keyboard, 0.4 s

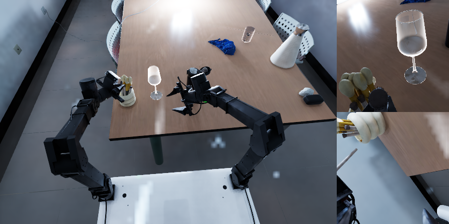R 4 680 529, -80 57 20, 37 73 -58, 69. L -247 646 615, 52 33 79, 76 24 -60, 10. Camera 881, -1 82 57, 100 2 0

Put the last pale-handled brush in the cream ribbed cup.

R> a1 L> a22 r3 w35 k8 q8 l2 x10
